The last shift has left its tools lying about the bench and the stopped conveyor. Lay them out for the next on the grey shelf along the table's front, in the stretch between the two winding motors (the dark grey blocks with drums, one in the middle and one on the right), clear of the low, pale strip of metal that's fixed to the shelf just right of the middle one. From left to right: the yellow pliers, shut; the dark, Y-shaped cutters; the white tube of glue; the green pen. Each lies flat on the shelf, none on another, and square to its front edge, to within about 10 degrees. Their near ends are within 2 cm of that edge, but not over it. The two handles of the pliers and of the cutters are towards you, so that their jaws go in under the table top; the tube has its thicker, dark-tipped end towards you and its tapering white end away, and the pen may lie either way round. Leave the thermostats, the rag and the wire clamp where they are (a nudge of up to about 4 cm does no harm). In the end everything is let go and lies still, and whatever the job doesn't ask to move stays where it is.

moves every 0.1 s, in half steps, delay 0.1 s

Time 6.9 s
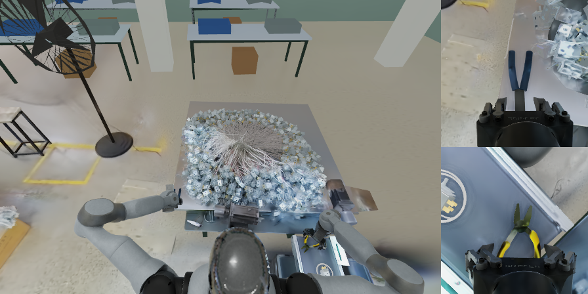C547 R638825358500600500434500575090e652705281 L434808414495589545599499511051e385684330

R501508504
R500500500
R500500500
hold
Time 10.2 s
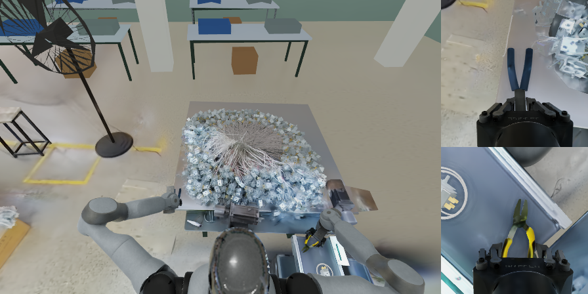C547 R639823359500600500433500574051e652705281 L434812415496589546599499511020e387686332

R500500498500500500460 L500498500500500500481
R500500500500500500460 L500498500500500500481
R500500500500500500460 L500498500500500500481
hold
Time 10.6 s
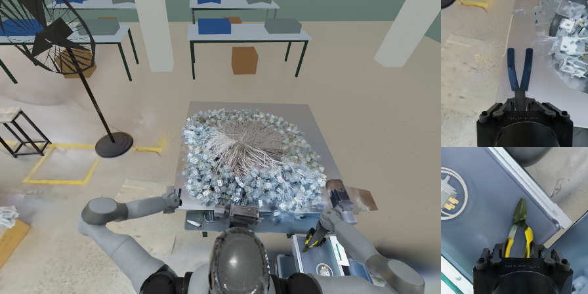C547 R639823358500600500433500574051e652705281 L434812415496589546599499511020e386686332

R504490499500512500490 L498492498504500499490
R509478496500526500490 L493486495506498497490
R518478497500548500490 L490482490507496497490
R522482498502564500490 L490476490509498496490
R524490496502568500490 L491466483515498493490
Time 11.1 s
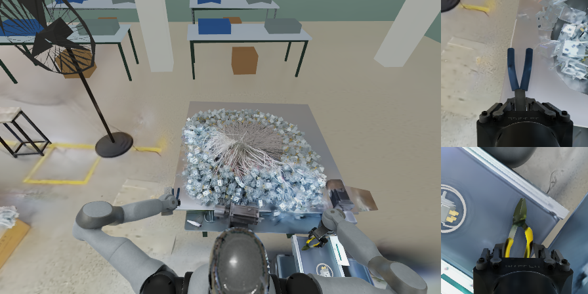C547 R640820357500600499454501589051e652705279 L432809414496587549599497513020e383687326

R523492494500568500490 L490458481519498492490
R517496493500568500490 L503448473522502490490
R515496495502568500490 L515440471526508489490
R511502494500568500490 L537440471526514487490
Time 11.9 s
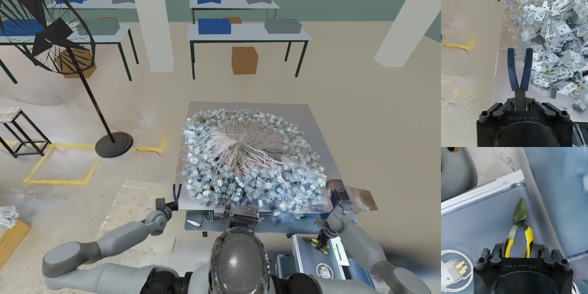C547 R645821354500600500546500589051e652705275 L439789406514567573599484496020e369700294

R501516494498508500490 L543472490511516496490
R501508496 L521486494506508497490
R500504500 L510494498
hold
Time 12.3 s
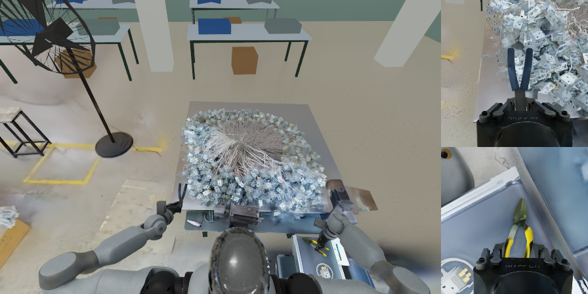C547 R645823353500600499553500585051e652705275 L446785404522562575597482486020e368704287

hold
hold
hold
R500500500500500500518 L519486494502508502490
R500498500500500500518 L538476487507518503490
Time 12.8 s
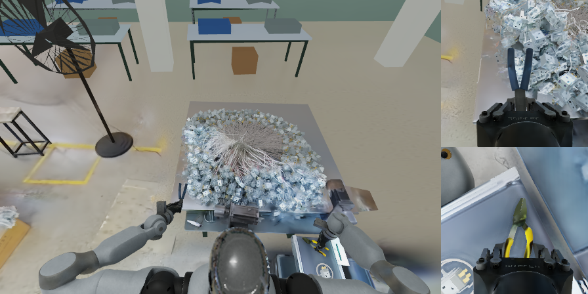C547 R645823353500600499553500585052e652705276 L446785404523562575597482485020e368704287

R500498500500500500516 L568466481509528502490
R500498500500500500505 L582466481507534505490
R502498500503500504500 L596466480506542509490
R502500500505500507500 L600472479504544511490
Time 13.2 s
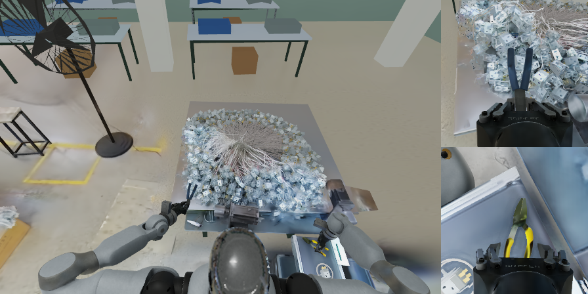C547 R645823353500600499553501585068e652705275 L460779400537559572592486464020e368703289

R507500497510504512500 L610476477503546514490
R507498495513504518500 L618476476503550516490
R511498492514506520500 L615480474503550516490
R511498492514506520500 L608484478503546516490
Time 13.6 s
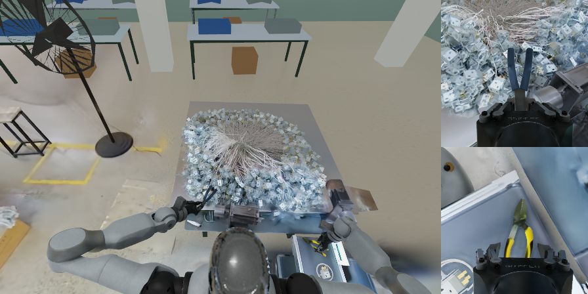C547 R645822353490599507554500584068e652705270 L483774395553562557576495435020e373689307

R512498490514504522500 L600486479503544514490
R512500490514504522500 L596484482502542512490e556456581
R514502489514506522500e494514467 L596486482503542514490e564462580
R512502490514506522500e494514471 L603484483503544514490
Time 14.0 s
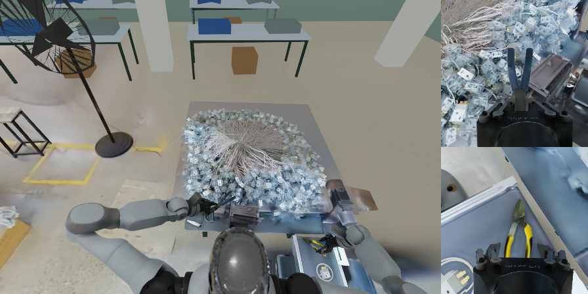C547 R646822353474595518556499583068e651706263 L504771390563568539551502414020e385676325

R513500492514506522500 L599488484502542512490
R513500494514506522500 L590492489504538511490
R512504490514506520500 L587498488502538512490
R514506487514506520500 L589500487502538510490
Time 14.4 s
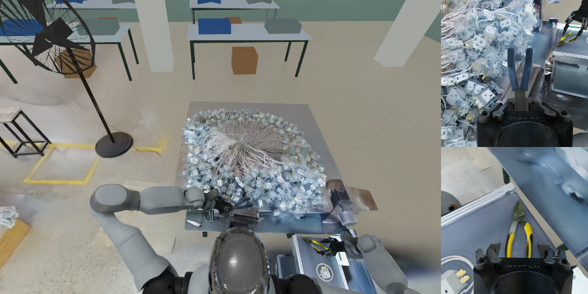C547 R647821352460587529558500581068e650707260 L524770385565573520522507403020e402668340

R510506490511504516500 L588506492504536509490
R512506490506502511500 L586512490503536507490
R506502497506500509500 L570512493503528506490e569512544
R505504495505502507500 L553512500503520504490e553516533
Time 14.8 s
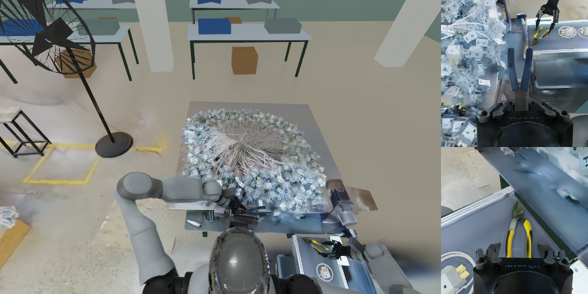C547 R648821351452580536560500580068e651707261 L541772381564577503495509401020e420666351

R503504493 L527506503500510502490
R501504494 L511498504
L501496504
L502498500
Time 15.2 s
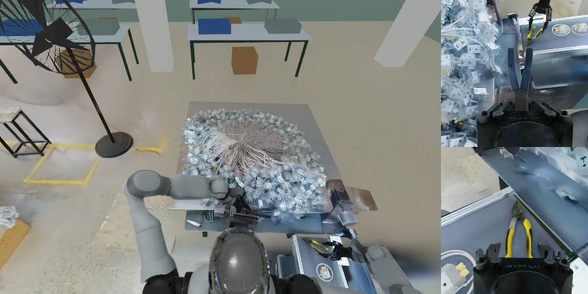C547 R649822350450578538561500579068e651707262 L546773381562578500488509401020e425667354

hold
R500500498500500500460
R500500500500500500460
R500500500500500500460
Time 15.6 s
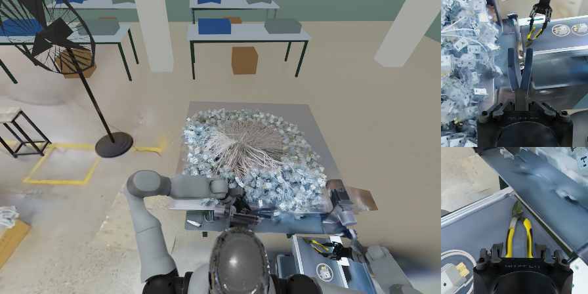C547 R649822350450578538561500579055e651707262 L546773381563578500488509401020e425667354

R500500500500500500460
R500500500500500500460
R500500500500500500460
R496486501499502504490
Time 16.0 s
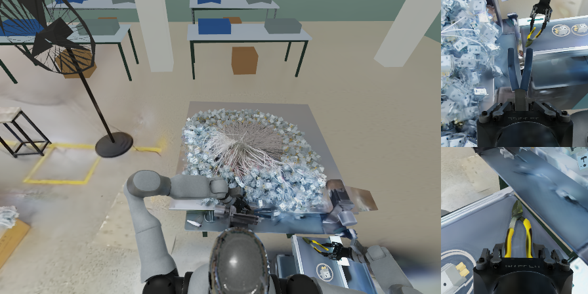C547 R649822350450578538561500579052e651707262 L546773381563578500488509401020e425667354

R492472501499506506490
R477454506499512516490
R457442512499518525490
R439444511497526537490
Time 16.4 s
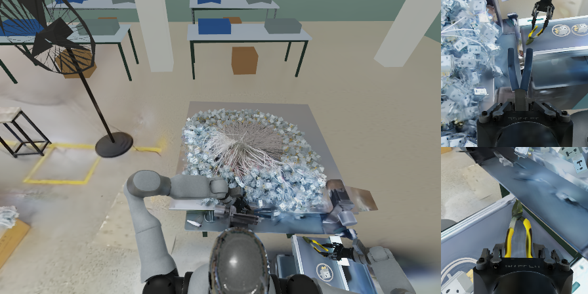C547 R646817349446575539566508575052e650708257 L546773381563578500488509401020e425667354

R422446508497534547490
R413450502493538552490
R404446498492540554490
R397476513492536524490
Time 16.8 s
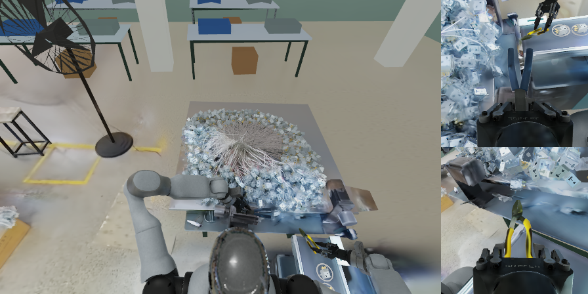C547 R631806350436557552576535555052e647709248 L546773381563578500488509401020e425667354

R389508527489532494490
R384516534490520478490
R392520534490512467490
R407522534489510465490
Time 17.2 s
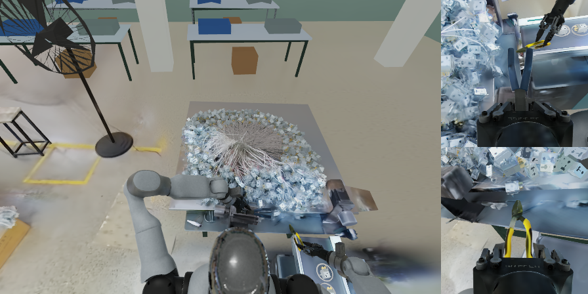C547 R614811355454566559589533532052e642710238 L546773381563578500488509401020e425667354

R406520530490510469490
R411524523489508472490
R416524518489506472490
R428526528489508476490
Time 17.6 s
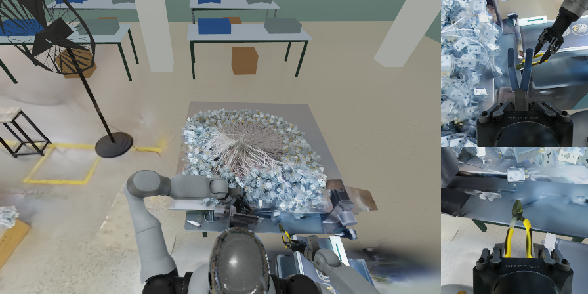C547 R600818360479580556597512520052e646709248 L546773381563578500488509401020e425667354

R434528539490508479490
R458518548497508486490
R475510549502506491490
R493506530
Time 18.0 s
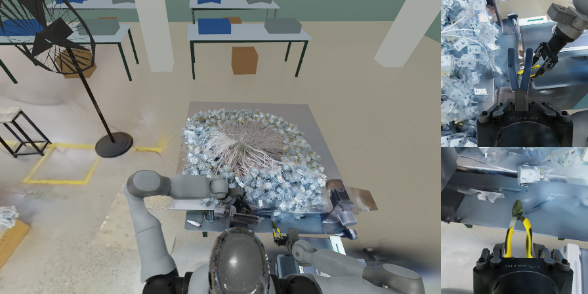C547 R591822368493584553599501511052e652704280 L546773381563578500488509401020e425667354

R498504511
R501498506
R499496506
R499496506
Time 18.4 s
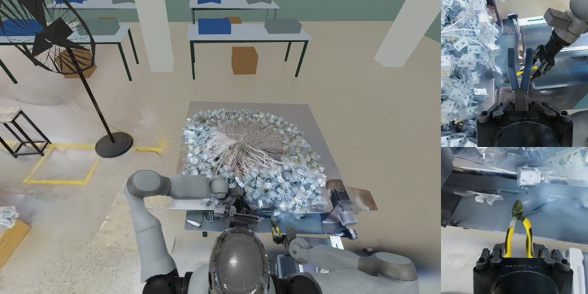C547 R590823369495585553600500510052e652702288 L546773381563578500488509401020e425667354

R499496506
R499496506
R499498504
hold
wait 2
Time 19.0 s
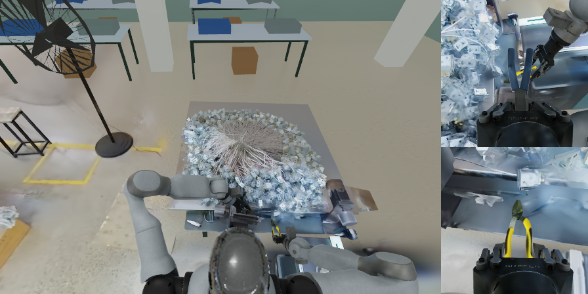C547 R590823370495584554600500510052e651702290 L546773381563578500488509401020e425667354

hold
R502506522502504500490
R506510546504508501490
R509518557506506499490
R510526555506506499490
R507528548508504500490
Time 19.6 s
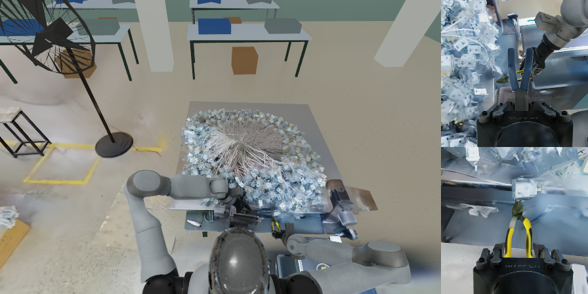C547 R591825379497582557600500505052e650701299 L546773381563578500488509401020e425667354

R506524544508504500490
R503522536506502499490
R498518535506502499490
R498512523
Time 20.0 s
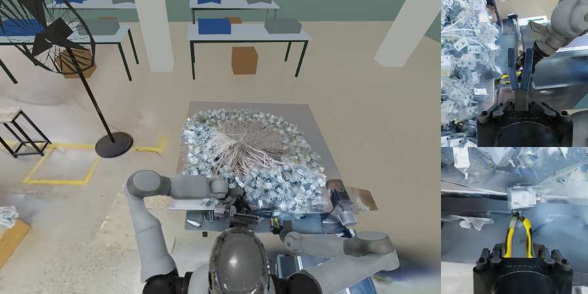C547 R591830389498578562600500503052e646703310 L546773381563578500488509401020e425667354

R500510512e487494531
R501504506e490490522
hold
hold
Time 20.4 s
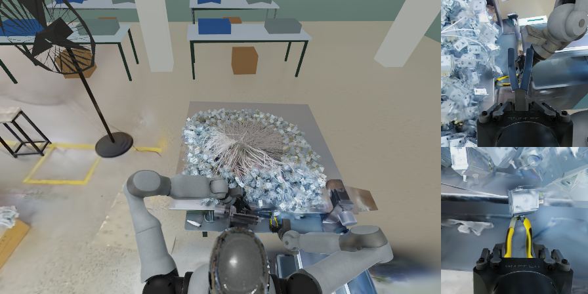C547 R591831391498578562600500503052e644703314 L546773381563578500488509401020e425667354

hold
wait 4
R500500500500500500525
R500498498500500500525
R500484488500498500522
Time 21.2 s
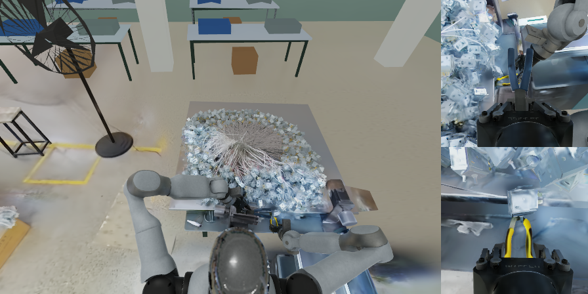C547 R591831391498578562600500502061e645702314 L546773381563578500488509401020e425667354

R498472476500498500507
R495450464502488500500
R490432459504476499500
R488414457506464501500
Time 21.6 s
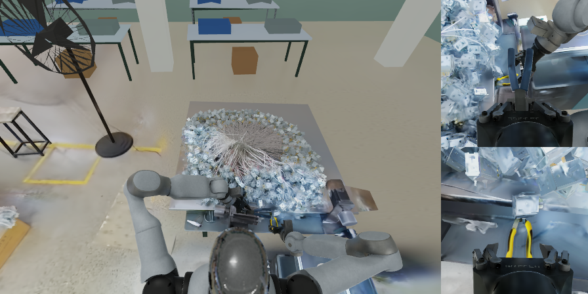C547 R590821385493577563599498513075e648703297 L546773381563578500488509401020e425667354

R481402461510456500500
R484398468510456500500
R481400477511456502500
R488398490512456500500
